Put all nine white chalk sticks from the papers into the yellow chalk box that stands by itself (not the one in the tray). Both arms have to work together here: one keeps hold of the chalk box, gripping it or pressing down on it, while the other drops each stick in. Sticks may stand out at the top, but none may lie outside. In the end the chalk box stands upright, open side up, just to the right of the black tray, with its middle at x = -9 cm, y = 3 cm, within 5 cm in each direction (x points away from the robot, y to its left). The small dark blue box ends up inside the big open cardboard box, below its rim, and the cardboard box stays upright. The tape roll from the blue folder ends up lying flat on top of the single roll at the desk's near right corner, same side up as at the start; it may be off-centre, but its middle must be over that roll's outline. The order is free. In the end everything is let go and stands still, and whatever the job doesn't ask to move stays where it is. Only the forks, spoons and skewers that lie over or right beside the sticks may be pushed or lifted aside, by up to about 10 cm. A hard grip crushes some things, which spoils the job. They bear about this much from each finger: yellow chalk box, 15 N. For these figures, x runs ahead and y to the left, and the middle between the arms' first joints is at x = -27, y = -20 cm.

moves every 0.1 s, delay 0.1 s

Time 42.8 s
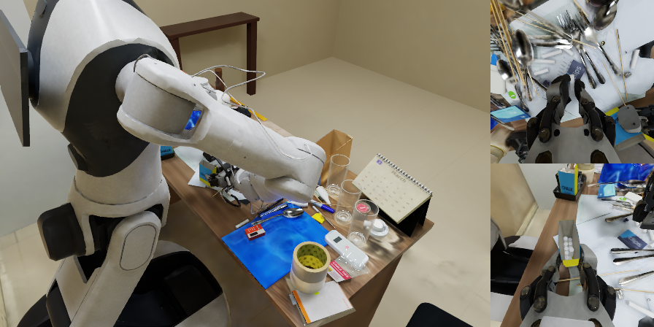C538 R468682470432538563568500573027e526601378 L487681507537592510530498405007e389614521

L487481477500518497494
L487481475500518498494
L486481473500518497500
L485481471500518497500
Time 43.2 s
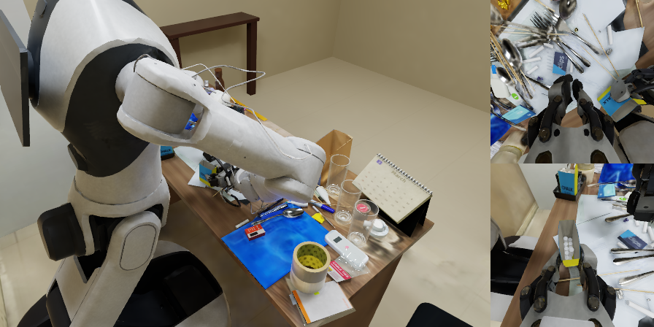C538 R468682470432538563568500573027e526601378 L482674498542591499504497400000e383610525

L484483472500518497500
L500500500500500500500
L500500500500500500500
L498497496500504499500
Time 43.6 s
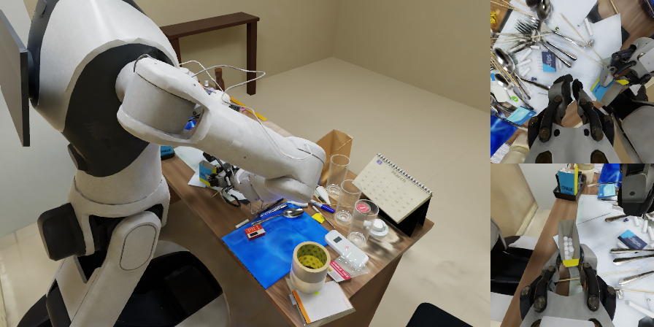C538 R468682470432538563568500573027e526601378 L479670492543590493490497401000e380607527

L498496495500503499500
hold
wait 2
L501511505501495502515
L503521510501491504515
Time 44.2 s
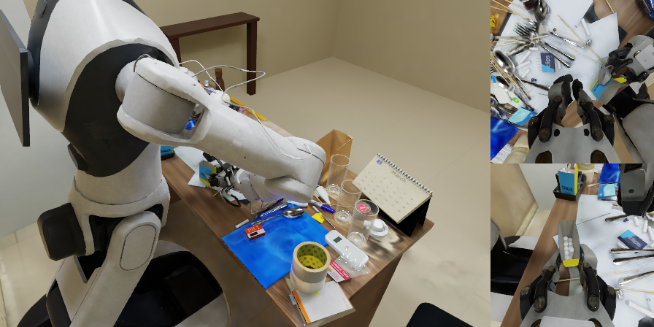C538 R468682470432538563568500573027e526601378 L479670491544590493489497401001e380608527

L502527511501489505512
L502524511501490505500
L502521508500492504500
L502516507501493503500
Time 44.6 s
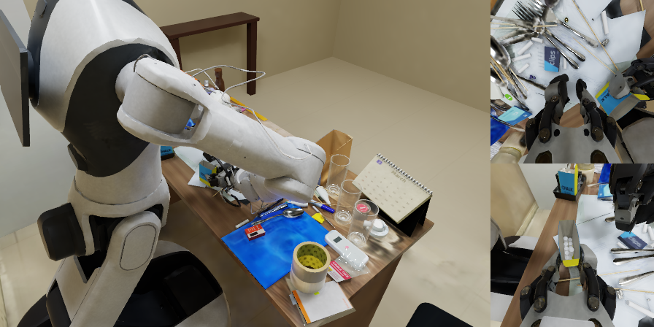C538 R468682470432538563568500573027e526601378 L480679495539592500503498400013e383611524

L502513506501494502500
L501511504500496502500
L501509504500497501500
L501507503500497501500
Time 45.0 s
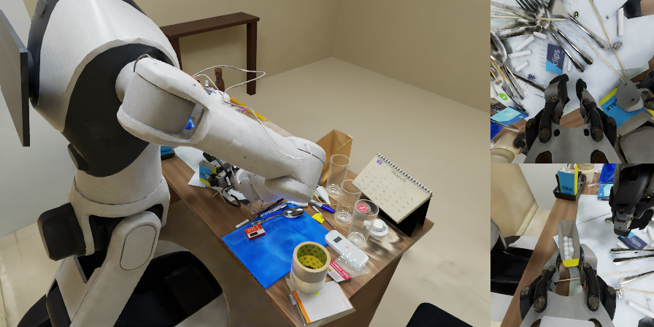C538 R468682470432538563568500573027e526601378 L481684498536593503510500401013e385613522

L501507503500497501500
L501507503501497501500
L501507504501497501500
L501505501
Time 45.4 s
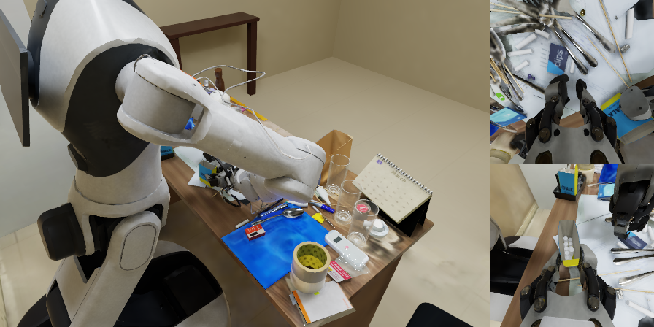C538 R468682470432538563568500573027e526601378 L481686499535594505514500401013e386614521

L500502501
hold
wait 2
L504504501500504500500
L507508501500508500500
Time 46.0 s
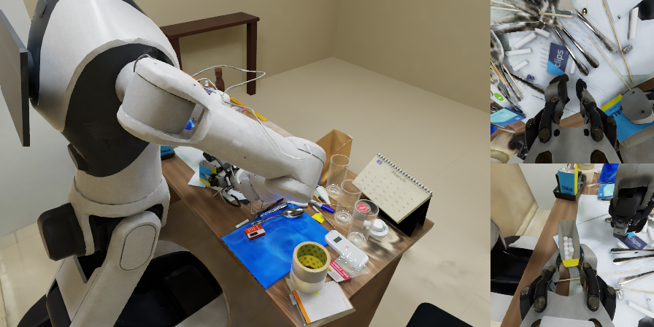C538 R468682470432538563568500573027e526601378 L481687499534594505514500401013e387614521

L508510502500510500500
L507510501499510500500
L504506501500506501500
L502505501
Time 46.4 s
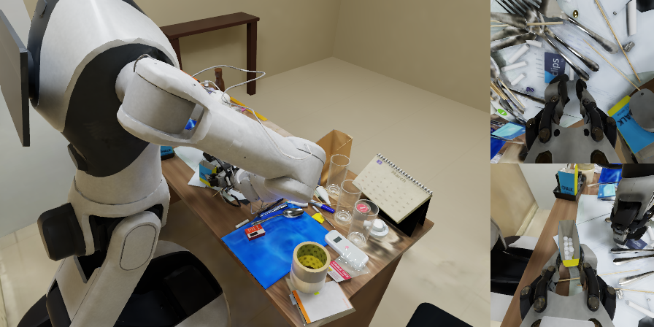C538 R468682470432538563568500573027e526601378 L484691499534594500501500400013e389614521

L502506500
L501507501
L501507500
L500507500
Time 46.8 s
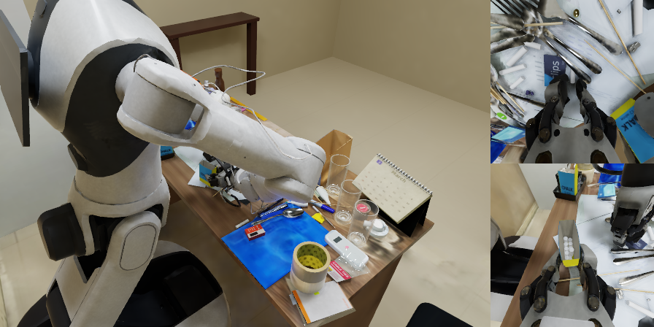C538 R468682470432538563568500573027e526601378 L484693500534594500500500400013e390614521

L500508499
L500505499
L500502499499500500487
L500500500500500500487
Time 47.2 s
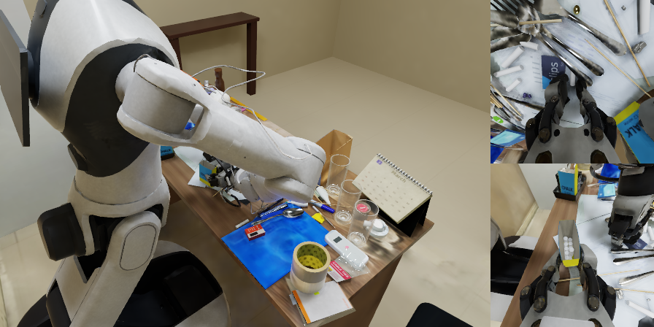C538 R468682470432538563568500573027e526601378 L485695500534594500500500400010e390615520

L500500500500500500494
L500500500500500500494
L499500500500500500494
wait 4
L494494500
L488489500
L488476494499504499494
